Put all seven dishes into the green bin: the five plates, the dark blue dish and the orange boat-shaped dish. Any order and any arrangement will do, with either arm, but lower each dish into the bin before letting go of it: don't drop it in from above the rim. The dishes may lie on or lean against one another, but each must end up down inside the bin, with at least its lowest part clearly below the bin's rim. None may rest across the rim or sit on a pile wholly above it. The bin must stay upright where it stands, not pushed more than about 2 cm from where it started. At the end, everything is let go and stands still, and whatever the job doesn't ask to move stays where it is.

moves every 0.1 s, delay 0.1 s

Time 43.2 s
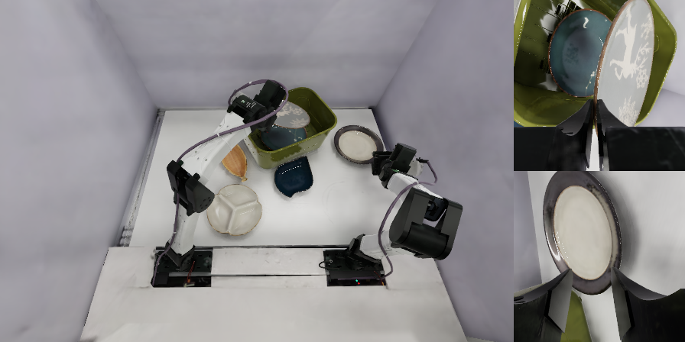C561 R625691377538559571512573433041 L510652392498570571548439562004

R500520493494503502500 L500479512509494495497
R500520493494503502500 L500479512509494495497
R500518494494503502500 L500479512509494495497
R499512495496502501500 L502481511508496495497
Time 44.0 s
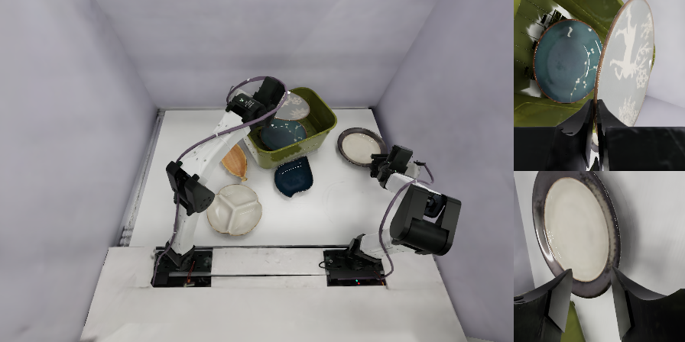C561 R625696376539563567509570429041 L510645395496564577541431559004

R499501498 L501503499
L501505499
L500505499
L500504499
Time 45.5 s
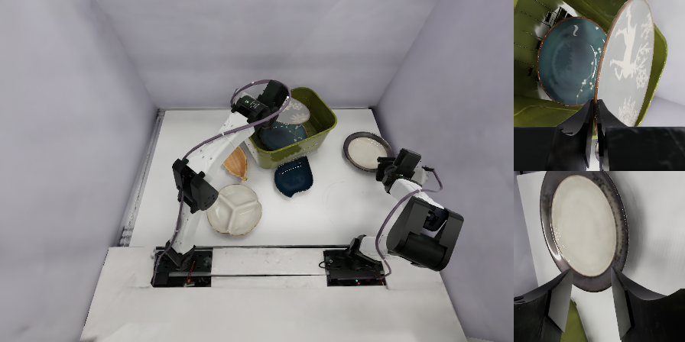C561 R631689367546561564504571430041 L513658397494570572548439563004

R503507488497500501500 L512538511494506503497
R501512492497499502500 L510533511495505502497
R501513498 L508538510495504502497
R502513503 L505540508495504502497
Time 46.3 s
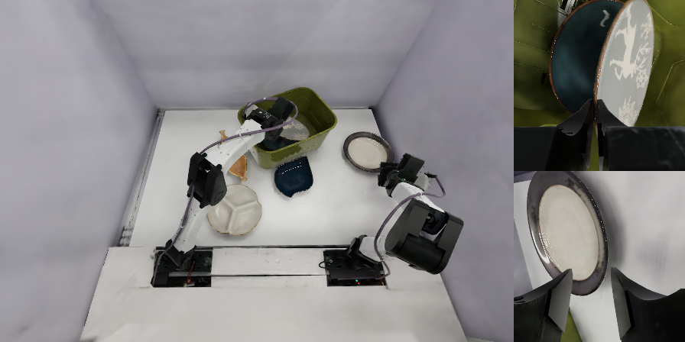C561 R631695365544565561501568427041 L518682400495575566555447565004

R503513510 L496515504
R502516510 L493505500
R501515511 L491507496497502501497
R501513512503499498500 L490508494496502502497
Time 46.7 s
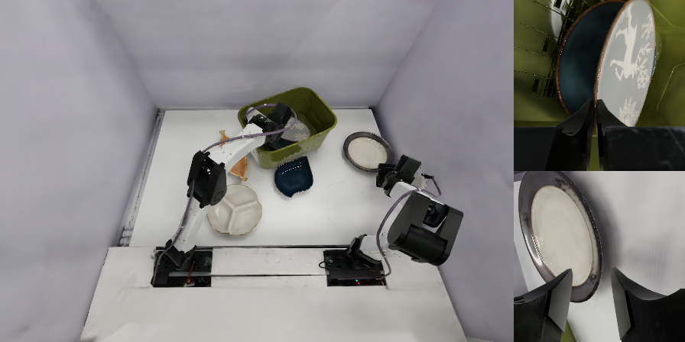C561 R631700366544566561501567426041 L519683402496573568553443563004

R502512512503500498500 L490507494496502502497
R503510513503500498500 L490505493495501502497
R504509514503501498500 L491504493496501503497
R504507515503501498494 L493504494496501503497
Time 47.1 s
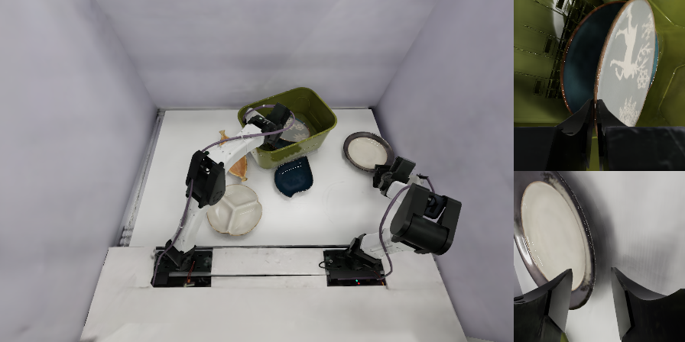C561 R630705368543566562502567426041 L518684402497573568553443563004

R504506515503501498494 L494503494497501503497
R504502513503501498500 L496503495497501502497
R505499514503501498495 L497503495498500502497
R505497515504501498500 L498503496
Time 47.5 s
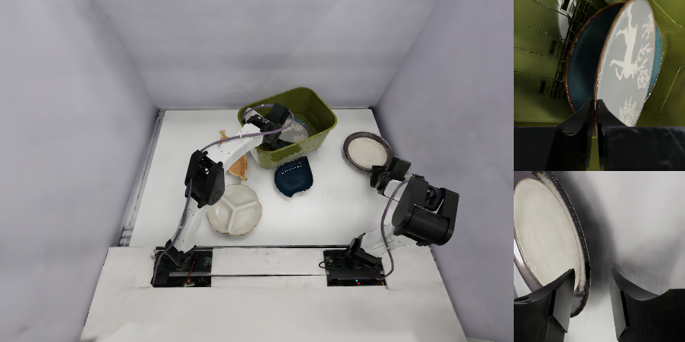C561 R630708370543566561502567426035 L517684401497574567554445564004

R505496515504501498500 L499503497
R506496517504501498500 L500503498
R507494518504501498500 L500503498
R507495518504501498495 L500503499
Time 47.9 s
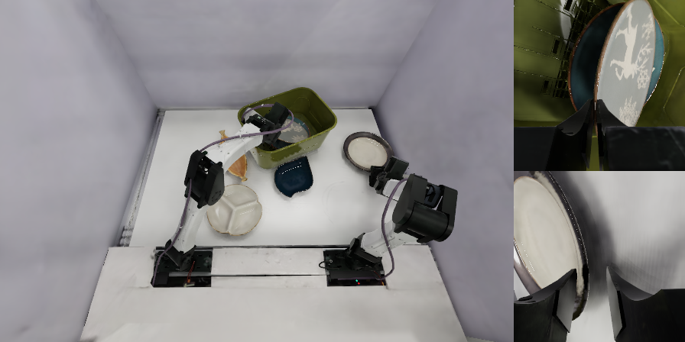C561 R630709372543566561502567426031 L516684401496575566554446564004

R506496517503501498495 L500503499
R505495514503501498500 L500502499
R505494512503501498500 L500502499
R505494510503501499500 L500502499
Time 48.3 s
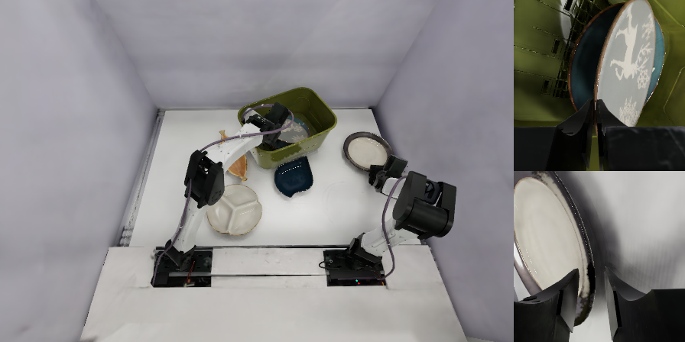C561 R630710373543566562503568426027 L516684401496575566554446564004

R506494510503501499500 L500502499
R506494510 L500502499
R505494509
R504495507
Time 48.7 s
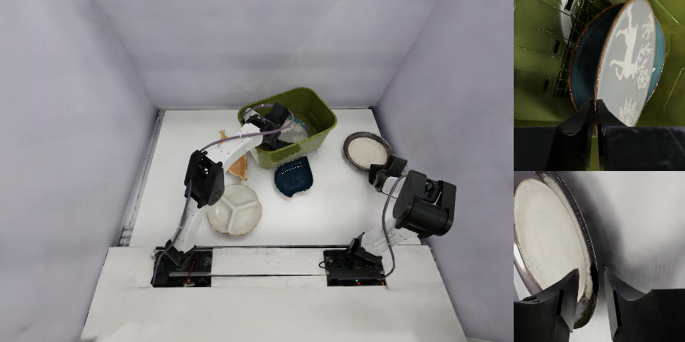C561 R631709374544565562502568427027 L516684401496575566554446565004

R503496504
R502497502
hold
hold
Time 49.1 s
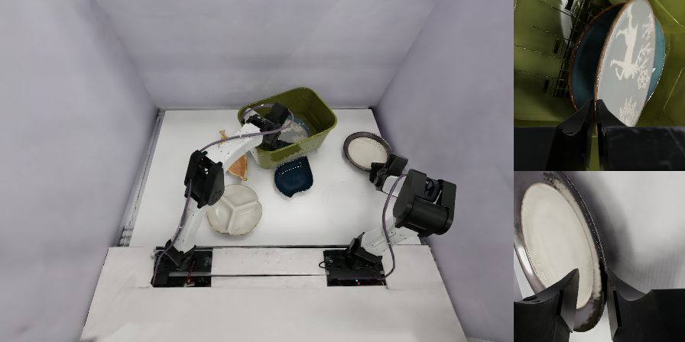C561 R631708375544564563503569428027 L516684401496575566554446565004

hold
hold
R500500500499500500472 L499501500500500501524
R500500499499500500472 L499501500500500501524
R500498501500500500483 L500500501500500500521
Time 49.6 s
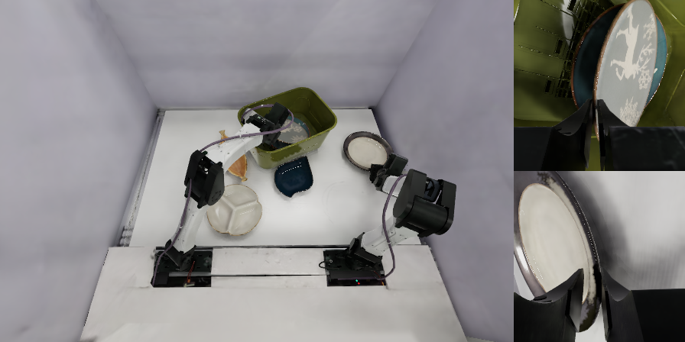C561 R632708376545564563502570428011 L515685399494577564555449566026

R499499499499499500490 L504496506502500498500
R498493498499499500490 L505489505503501497500
R498485498499499500490 L503483502503501497500
R498466498501499500490 L498471496503504496500
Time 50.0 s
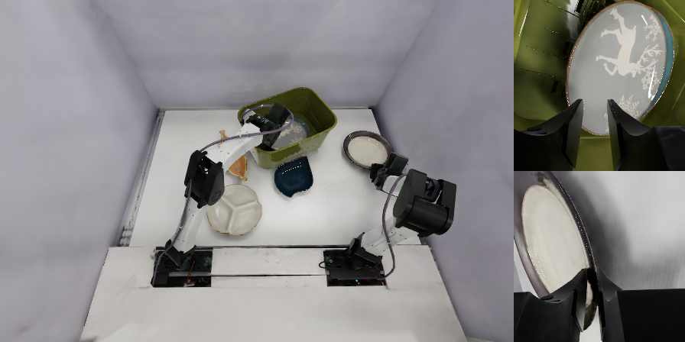C561 R632707376545563563502570429010 L515685400494576564555449566027

R498451498503499500491 L493459491503506496500
R495440497504497501493 L485446480502510495515
R494426502509496501493 L477441472501512494515
R495417511514494500493 L471455468499512495511
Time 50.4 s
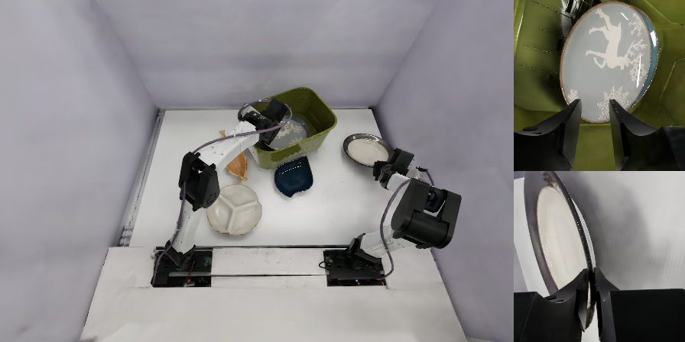C561 R630698372543568560501566425008 L513671396500573568557444560041

R498427516516495499493 L478476477498509497500
R499426521519495499493 L481490478496509499500
R498423523520494499493 L484496478496510499500
R499430522520495499493 L487502481495508499500
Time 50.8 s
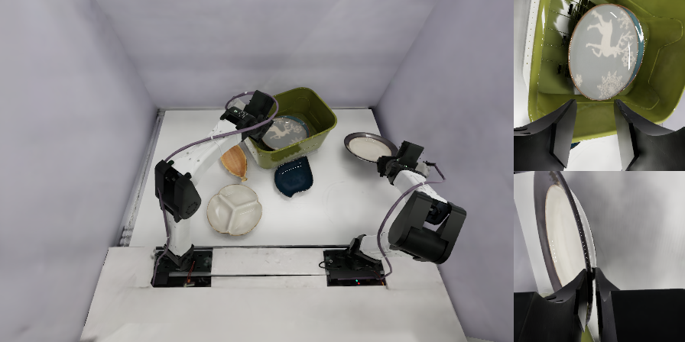C561 R628688372539569561502565424008 L504663388506574567561444556041

R501433522521496498493 L491496488497506497500
R500426524523494498493 L489492486499506496500
R497418526523492498493 L482497478498508497500
R498421525523493498493 L483499480498507497500
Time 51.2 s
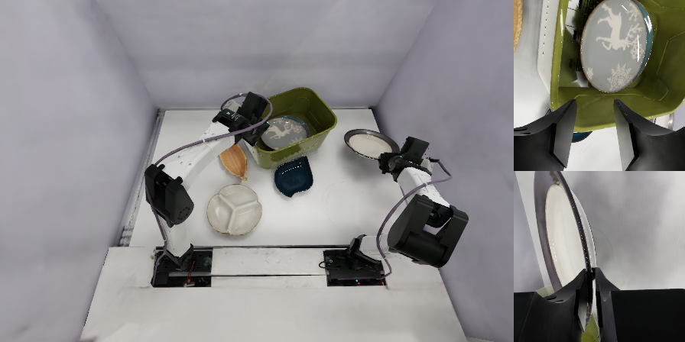C561 R627684373536569562502566425008 L501663384508575566563445555041

R499427525523494497493 L490494490500505496500
R496423524524493497493 L491493489500506496500
R497431521521494498493 L494502490498506497500
R490423525522490498493 L484506481497507498500
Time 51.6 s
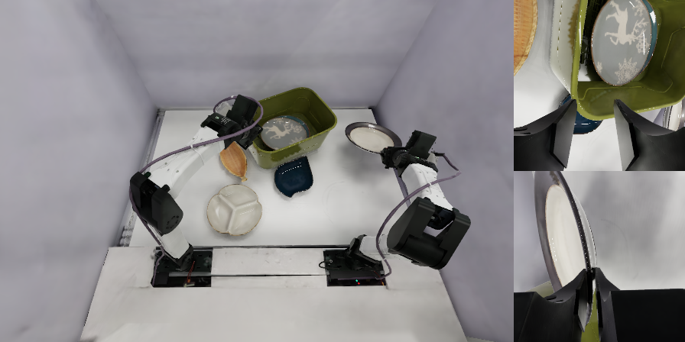C561 R626676375533568566503569428008 L496661379512575565565445552041

R492427524522490497493 L489501486499506497500
R485421527523487498493 L483503480499507497500
R487430525522488497493 L491501487500506496500
R481425526522486498493 L486505482499507496500
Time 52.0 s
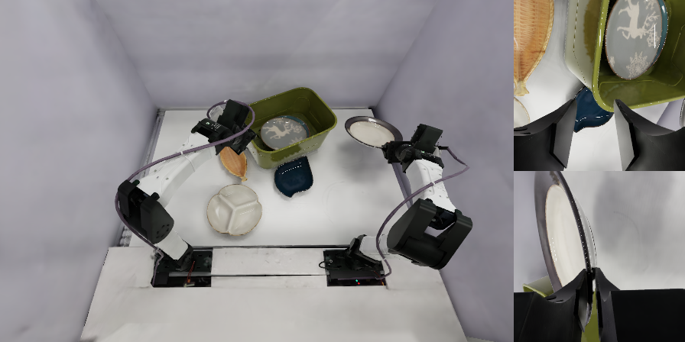C561 R624668378529566570507571430008 L491661373514575564566445550041

R485433524521488498493 L492503489499506496500
R477432526520485498493 L486507482499507497500
R468433530519481498493 L481508477499508497500
R471440528518482498493 L485510480499507497500
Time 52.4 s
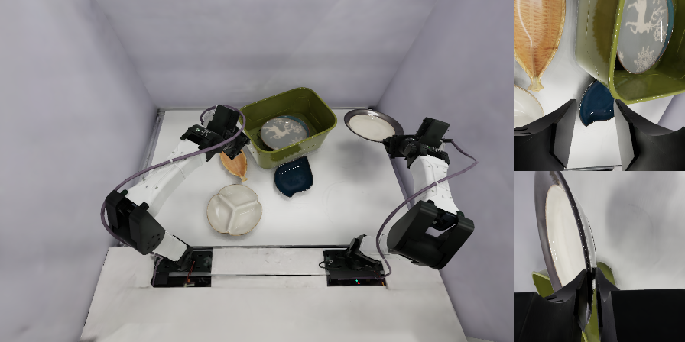C561 R621661380523564574512573433008 L485663367516576563568445549041

R468442529518481499493 L485507480499507496500
R465446528517480500493 L486508480500508496500
R460446529516478499493 L480516473498509496500
R456445531516476499493 L478516471498509497500
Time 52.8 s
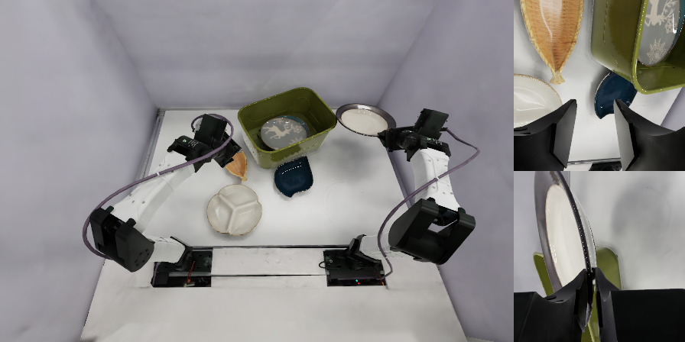C561 R615659384514564575519573434008 L478665361519576562569445547041

R452446531516475500493 L478514470499510496500
R451448529516474500493 L480516470500511496500
R453451527515476500493 L481519470499511496500
R452454526515475501493 L482519469499511497500
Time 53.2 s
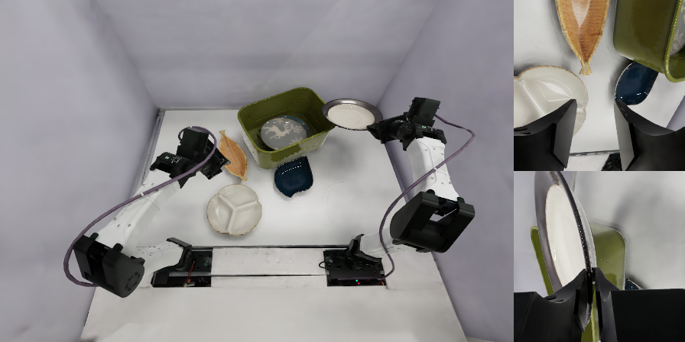C561 R602655391499565576533572439008 L468670351522576561571444543041

R450455525514475501493 L483519469500511496500
R451455524514475502493 L484520469499511497500
R449456523514475502493 L483521468499512496500
R447457522514474502493 L484521467499512497500
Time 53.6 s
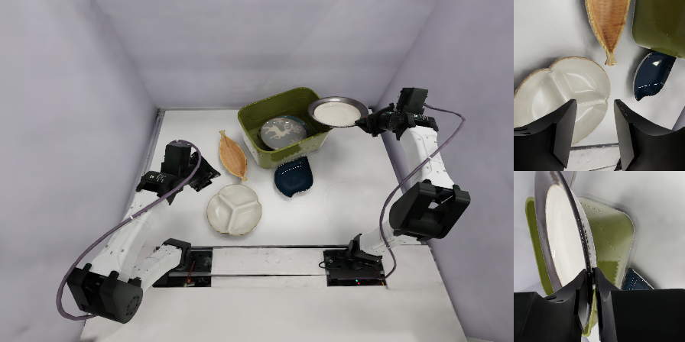C561 R592654396487566574545570445008 L459674343525574562572443539041

R448458520514475503493 L485524465498512497500
R446460519513474504493 L487526461497513497500
R445461518513474504493 L488527460497513496500
R447461517512475505493 L490527461497513496500
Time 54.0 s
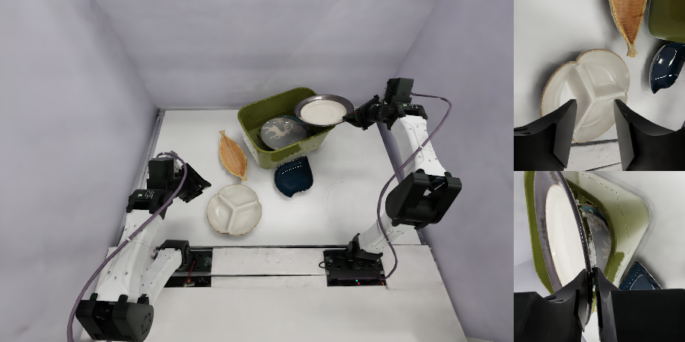C561 R582654400477568570555568452008 L452679335526573562574443535041

R443462516512474505493 L493527461498514495500
R440463515511473506493 L496525461499515495500
R445464512511475506493 L500522466500515494500
R444466509511474507493 L507519472500515493500
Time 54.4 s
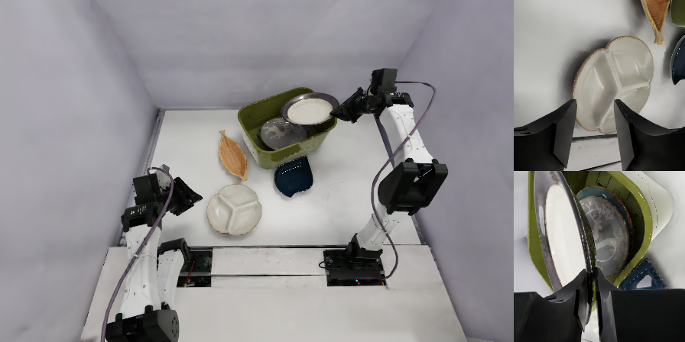C561 R568654406465569564565566464008 L444686325527573562577444532041

R447467506510475507493 L513516478501515493500
R451466505510477508493 L515515483501513492500
R455465503510479509493 L514512486501510492500
R459466500510481510493 L516512491500508492500
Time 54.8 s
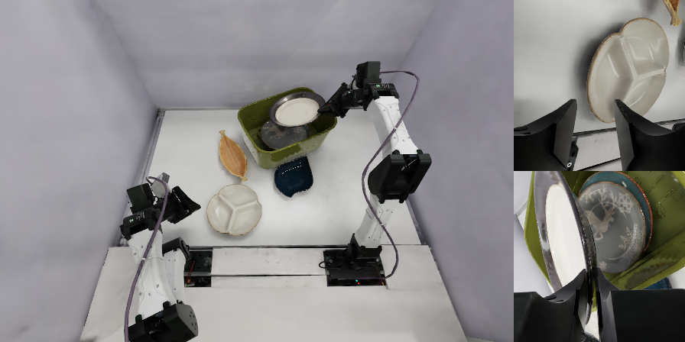C561 R559655409458570558571565474008 L445690321532573561579444525041

R464466498509483510493 L518511494500507492500
R467465498509485510493 L519512496500506492500
R468464498509486511493 L517510499500505492500
R469465497509486511493 L515507502501503492500
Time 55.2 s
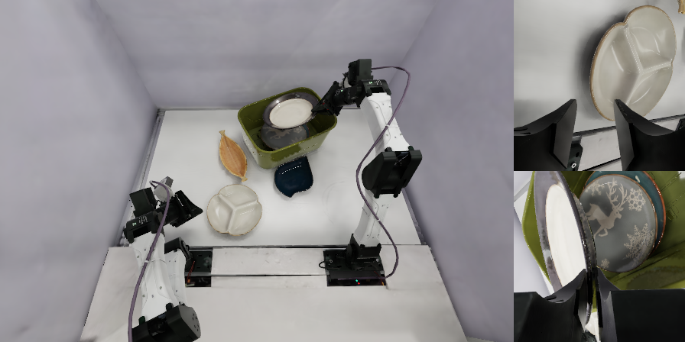C561 R555656410455570555574564478008 L447693319534573560579444523041

R470465496509486511493 L513507503500502493500
R469465497509486511493 L513507502500501493500
R470465497509487512493 L512508502500501494500
R473464496508488512493 L509506502500500494500
